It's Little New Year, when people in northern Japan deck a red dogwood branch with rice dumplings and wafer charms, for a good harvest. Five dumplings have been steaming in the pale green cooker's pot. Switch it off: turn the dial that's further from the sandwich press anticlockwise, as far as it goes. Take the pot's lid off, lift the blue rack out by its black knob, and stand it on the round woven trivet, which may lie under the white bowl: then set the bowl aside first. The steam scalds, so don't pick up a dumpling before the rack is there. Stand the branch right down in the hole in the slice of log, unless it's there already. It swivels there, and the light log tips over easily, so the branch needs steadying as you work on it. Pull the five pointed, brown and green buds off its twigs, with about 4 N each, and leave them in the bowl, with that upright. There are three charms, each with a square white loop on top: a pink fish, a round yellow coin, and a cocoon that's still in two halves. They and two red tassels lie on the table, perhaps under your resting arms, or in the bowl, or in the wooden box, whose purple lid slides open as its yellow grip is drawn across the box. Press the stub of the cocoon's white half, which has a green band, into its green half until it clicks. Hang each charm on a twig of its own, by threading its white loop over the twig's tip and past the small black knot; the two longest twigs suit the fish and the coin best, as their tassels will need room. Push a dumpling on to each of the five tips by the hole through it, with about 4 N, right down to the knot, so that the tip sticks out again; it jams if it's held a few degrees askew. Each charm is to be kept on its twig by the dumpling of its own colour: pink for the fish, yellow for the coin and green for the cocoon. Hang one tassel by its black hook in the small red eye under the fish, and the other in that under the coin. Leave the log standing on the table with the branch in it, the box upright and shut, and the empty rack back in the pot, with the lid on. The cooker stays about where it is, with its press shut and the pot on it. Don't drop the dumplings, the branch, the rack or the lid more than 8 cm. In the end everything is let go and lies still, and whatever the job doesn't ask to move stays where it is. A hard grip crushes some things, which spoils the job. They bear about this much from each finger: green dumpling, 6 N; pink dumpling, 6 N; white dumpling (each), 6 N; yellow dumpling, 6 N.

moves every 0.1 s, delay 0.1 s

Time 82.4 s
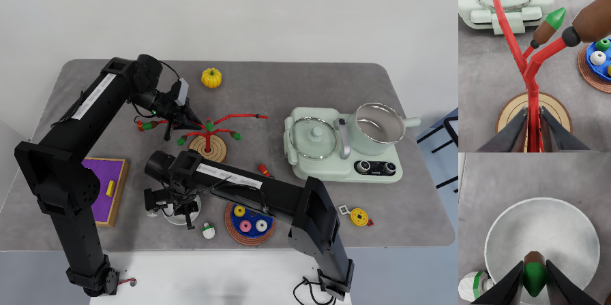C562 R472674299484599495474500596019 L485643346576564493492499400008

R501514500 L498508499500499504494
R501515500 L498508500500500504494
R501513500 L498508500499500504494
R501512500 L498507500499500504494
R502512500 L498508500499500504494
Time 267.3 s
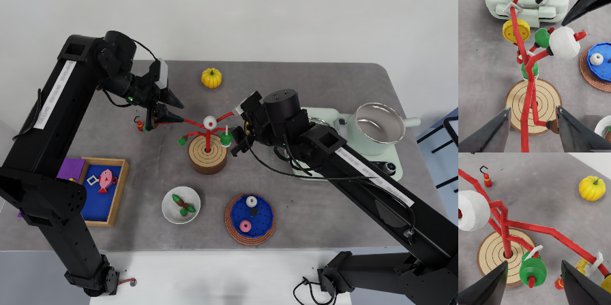C562 R510632342448564557570493571046 L475627345571571505509499400036

R492499500491461492500 L469489497502468499500
R493500499492461497500 L468487499503467496500
R492503499493463503500 L470490500504468494500
R490504499493464507500 L472492500504468493500
R487512503495467514500 L468499499504472493500
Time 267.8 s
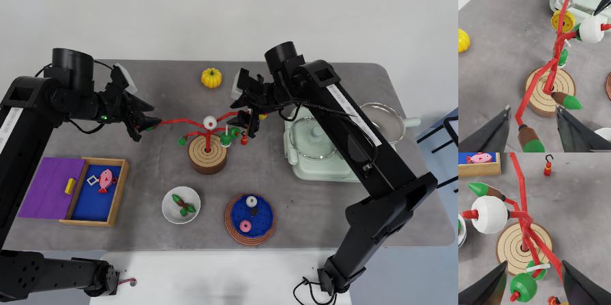C562 R505629347435574516518496598046 L460622340561569539554500416036

R486520504495470518500 L462506497504477494500
R491513501497481514500 L475505500503487497500
R496504495498491507500 L491499502503495499500
R499496494499497503500 L499496504503499500500
R499497495498499502500 L499497502
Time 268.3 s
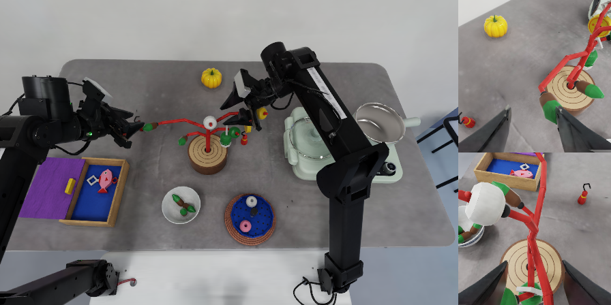C562 R500635351422562487482499598046 L448624338552563558576497435036

R500498495497499501500 L499497502
R499498496497499502500 L499497502
R499499496497499502500 L499497502
R499501496497500501500 L499497502
R500501497497500501500 L499497502
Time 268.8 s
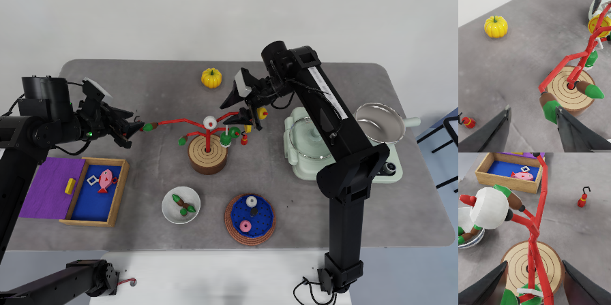C562 R500634350422561486482499598046 L448624338552563558576497435036

R500500497 L499498502
R500499497
R500499497
R500498496
R500499496
R500499497
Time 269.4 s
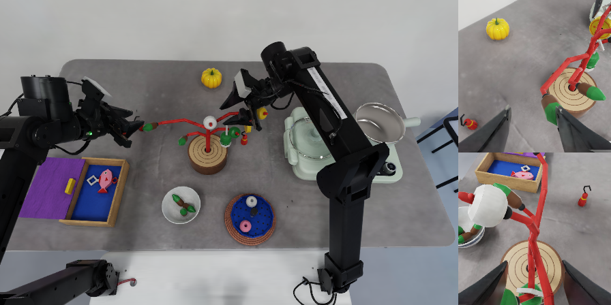C562 R500635350422561486482499598046 L448623338552562559576498435036

R500498497
R500498497
R500500496497500501500
R500500496497500501500
R500499497497500501500
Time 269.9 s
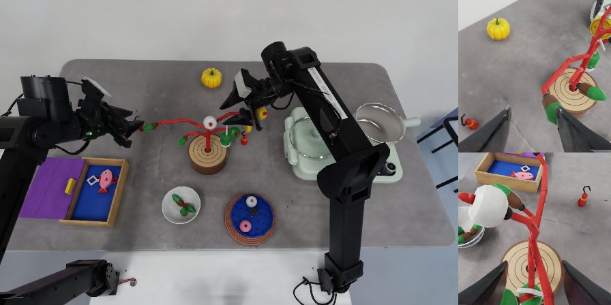C562 R500635350422561486482499598046 L448623338552562559576499435036

R500498497
R500499496497500501500
R500500496497500501500
R500500496497500501500
R500498497
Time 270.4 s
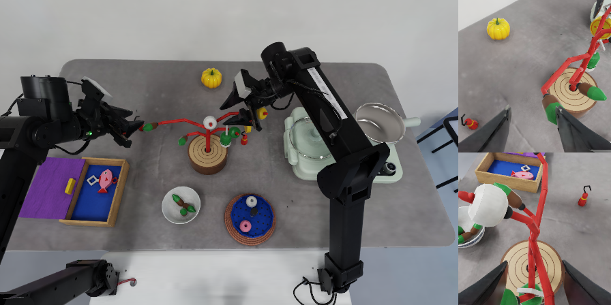C562 R500635350422561486482499598046 L448623338551562559576499435036

R500498497
R496504497497500501495
R493510497497500501495
R491511497497499501500
R494506497
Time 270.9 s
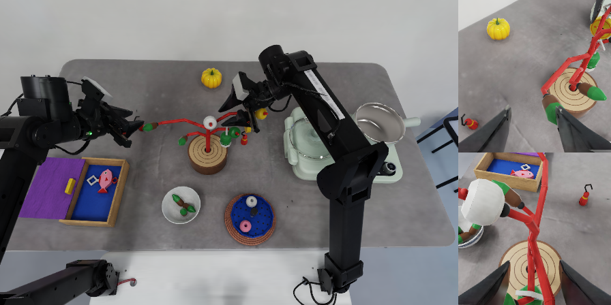C562 R499637350422561486482499598042 L448623338551562559576499435036

R495505497
R495507496497500500500
R494507496
R494507496
R495506497
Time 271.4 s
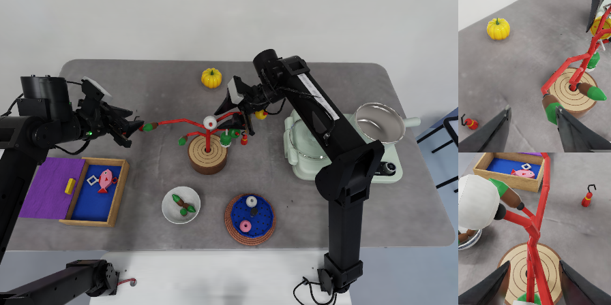C562 R496641350422561485481499598042 L448623338551562559576499435036

R497504497
R499501497
R500500498
R500500497
R500500497
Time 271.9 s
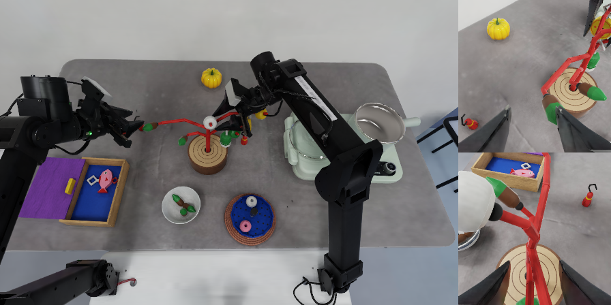C562 R495642350422561485481499598042 L448623338551562559576499435036

R500500497
R500500497
R500500497
R500500497
R500500497
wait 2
R500500499499500501460
R500501499499500501460
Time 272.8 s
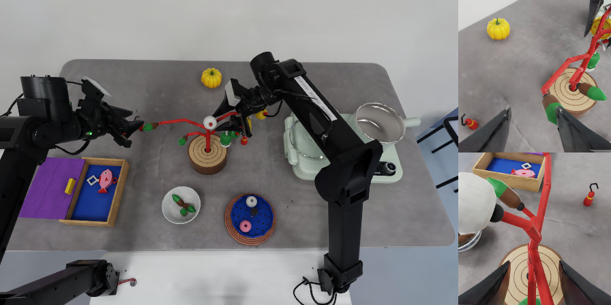C562 R495642349422561485481500598034 L448623338551562559576499435036

R500501499499500501474
R500500500500500501493
R500500500500500500493
R500500501500500500493
hold
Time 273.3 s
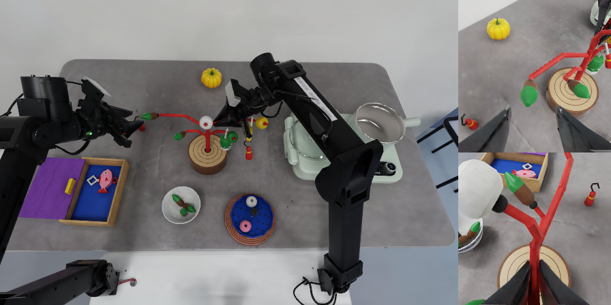C562 R495642349422560484481501598008 L448623338551562559576499435036

R500505500
R501506501
R500507501
R500507501
R500508501
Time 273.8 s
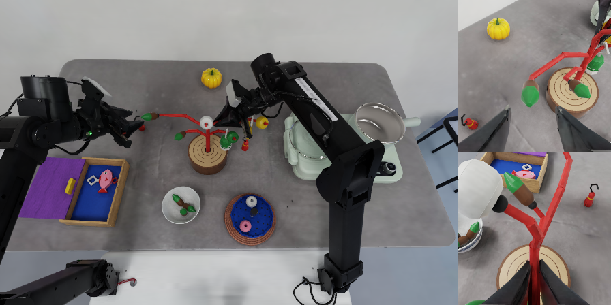C562 R495642349421560485481500598008 L448623338551562559576499435036

R500508500
R500509500
R500509501
R500509501
R500510501
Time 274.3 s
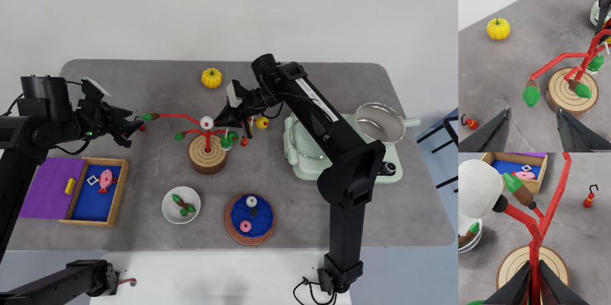C562 R495642349421559485481500598008 L448623338551562559576499435036

R500510501
R500510501
R500510500
R500510500
R500511501
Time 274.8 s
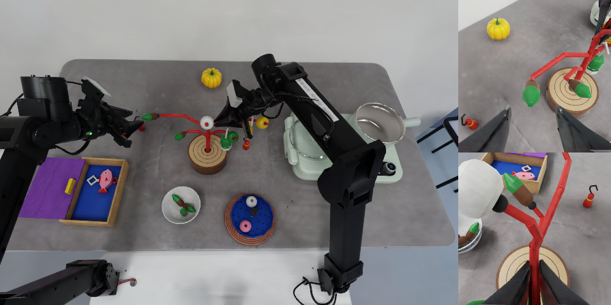C562 R495642349421559485482500598008 L448623338551562559576499435036

R500511501
R500511501
R500512501
R500512501
R500511500
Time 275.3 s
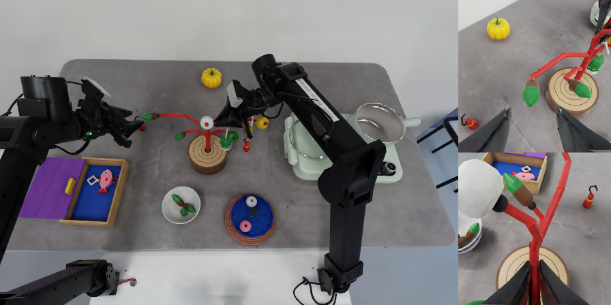C562 R495642349420559485482500598008 L448623338551562559576499435036

R500511500
R500512500
R500511500499500497493
R500511500499500497493
R500511500499500497493 L503506505
R500512500499500497493 L506512510500501500500
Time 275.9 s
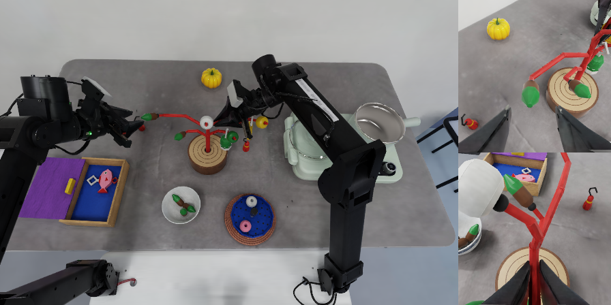C562 R495642349420558485481500598008 L448623338551562559576499435036

R500512500499500497493 L506511509
R501512500499500496493 L506509508
R501512500499500496493 L507507507
R501512500499500496493 L507508507
R501512500499500496493 L504506505
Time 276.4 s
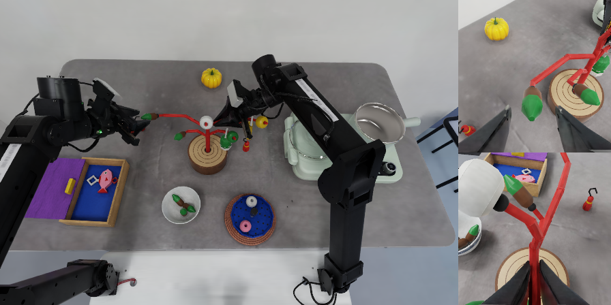C562 R495642349419557485481500598008 L451627342552562559575499434036

R501513500499500496493 L504505505
R501513500499500496493 L505505505
R501513500499500496493 L505506505
R501513500499500496493 L505506504
R501513499499500496493 L505505504
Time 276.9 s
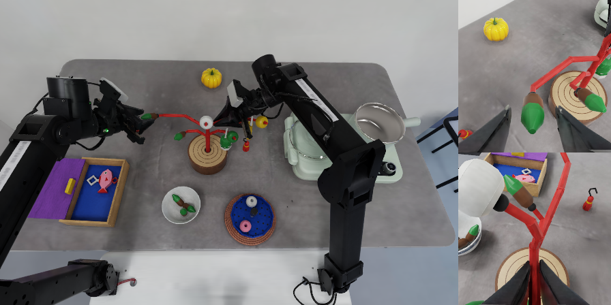C562 R495642349419557485481500598008 L453630344552562559576499435036

R501514500499500496493 L503503503
R501514500499500496493 L501502501
R501513500500500496493
R501513500499500496493
R501513500499500496493
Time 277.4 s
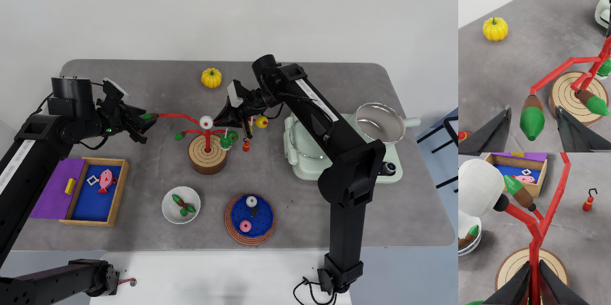C562 R495642349419557485481499598008 L453631345552562559576499434036

R501513500499500496493
R501513500499500496493
R501514500499500496493
R501514500499500496493 L501501501500501499494
R501514500499500496493 L501501501500501499494
R501514500499500496493 L501500500500501499488
R501513500499500496493 L500499499500501500488
R501513500499500496493 L500499499500501500488
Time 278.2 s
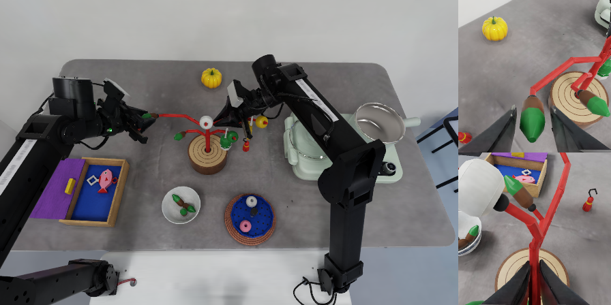C562 R495642349419557485481500598008 L453631345552562559575499434024

R501513500499500496493 L500499499500500499489
R501514500499500496493 L501499499500500499490
R501514500499500496493 L501499499500501500494
R501514500499500496493 L500499499500501500494
R501514500499500496493 L500499499500501500494
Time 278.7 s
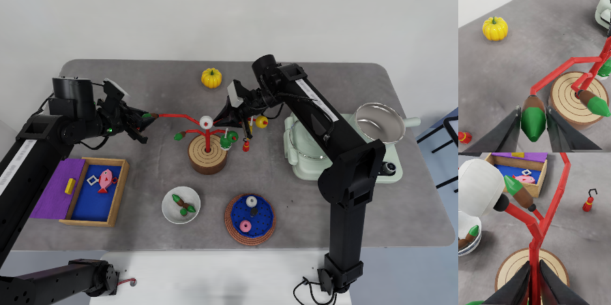C562 R495642349419557485481500598008 L453631345552562559576498435019

R501513500499500496493 L501499499500501500504
R501513500500500496493
R501514500499500496493
R501513500499501495493
R501513500499501495493
R502514500499501495493
R502514501500501495493
R502513501499501495493
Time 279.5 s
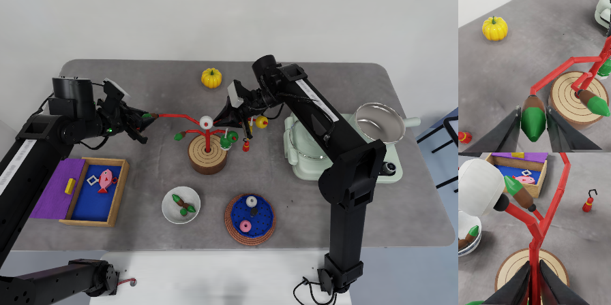C562 R495642349419556485481499598008 L453631345552562559575499434019

R502513501499501495493
R502513501499500495493
R501514501499500495493 L495494495
R501514500499501495493 L491489490
R502514500499501495494 L488485486
